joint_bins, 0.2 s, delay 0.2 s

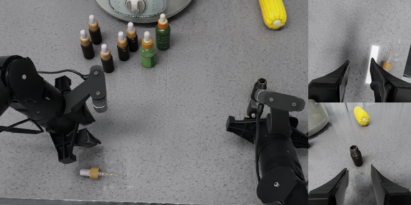R joints 29 90 -37 66 -35 -29, 384 -188 43, 88 -5 -47, -14 -98 -15, 37. L joints -19 96 -75 -21 62 69, 327 124 59, 13 -34 -93, -98 -17 -7, 34. Camera 11 -15 690, 51 4 -86, 3 -100 -2

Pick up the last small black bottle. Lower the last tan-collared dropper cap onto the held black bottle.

129 132 135 111 119 142 97 128 126 132 127 130 135 87
